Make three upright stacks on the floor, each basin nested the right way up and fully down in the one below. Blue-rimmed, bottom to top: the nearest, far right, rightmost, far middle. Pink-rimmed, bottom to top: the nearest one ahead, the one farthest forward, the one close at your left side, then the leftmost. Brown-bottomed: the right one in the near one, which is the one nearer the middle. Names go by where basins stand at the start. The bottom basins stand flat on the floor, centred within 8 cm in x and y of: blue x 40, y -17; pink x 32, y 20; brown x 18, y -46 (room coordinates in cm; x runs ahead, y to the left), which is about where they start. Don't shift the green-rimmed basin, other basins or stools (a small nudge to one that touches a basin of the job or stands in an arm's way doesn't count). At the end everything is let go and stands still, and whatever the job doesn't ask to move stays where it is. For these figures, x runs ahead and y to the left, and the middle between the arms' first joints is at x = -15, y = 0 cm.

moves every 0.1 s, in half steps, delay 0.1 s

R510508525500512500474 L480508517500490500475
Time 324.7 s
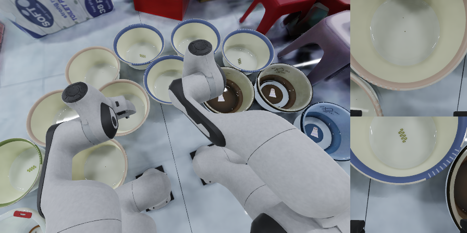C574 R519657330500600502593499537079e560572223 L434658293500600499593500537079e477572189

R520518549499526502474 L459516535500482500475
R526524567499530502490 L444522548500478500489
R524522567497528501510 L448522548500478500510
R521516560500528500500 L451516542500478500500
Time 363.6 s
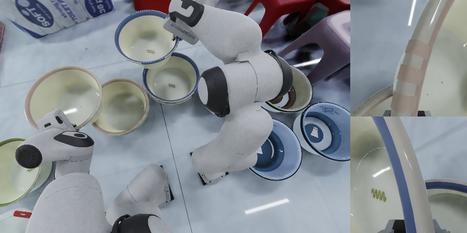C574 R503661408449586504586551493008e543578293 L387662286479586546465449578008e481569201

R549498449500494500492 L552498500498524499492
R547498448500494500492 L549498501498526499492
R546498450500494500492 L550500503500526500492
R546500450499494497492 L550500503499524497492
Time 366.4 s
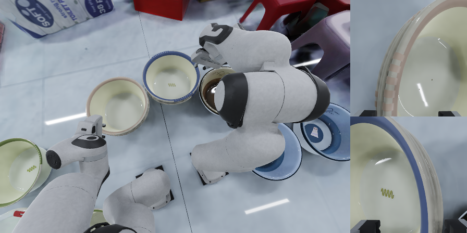C574 R538680380451587496586549509053e551572282 L406681285508587549516450585063e471569198

R500470496 L502422492498500499515
R500496496 L501454489
R503510495 L502480492e530506502
R503506499 L500480496e529504506
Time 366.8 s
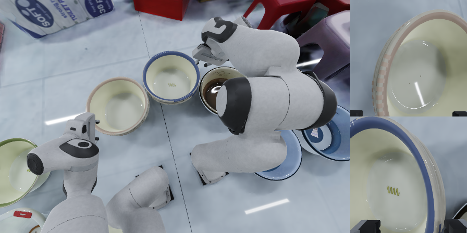C574 R538676380451587495586549509053e551571279 L406668284508586550516450585077e483573190

L501480494
R504502497 L501486494
R502502496 L501488494
L498488495
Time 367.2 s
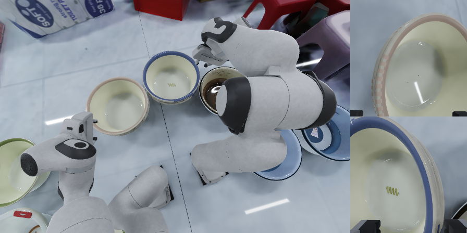C574 R538676380451587495587549509053e551571280 L406664283509586550516450585077e486574190

L500488496
L501490494
L501494494
L500500496
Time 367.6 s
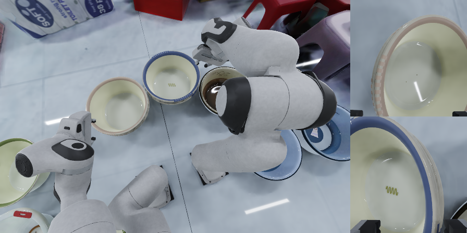C574 R538676380451587495587549509053e551571279 L406661283509586550516450585077e488574189

L499504497
L501504498
L499504497
L499504497
L499504497
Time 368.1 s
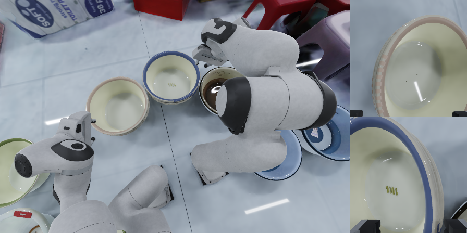C574 R538676380451587495587549509053e551571279 L406661283509587549516450585077e488575189

hold
hold
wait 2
R529504506499484502500
R555508511499470502500
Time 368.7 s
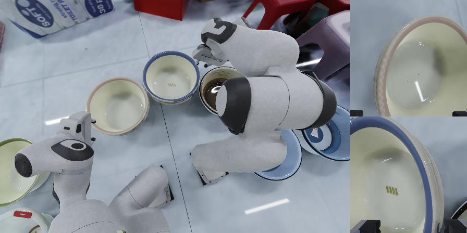C574 R539676379452587494586548513053e551571281 L406662283509587549516451585077e488574189

R574510518499466502500
R568510517499464502500
R559508512499464502500
R564506515499464502500
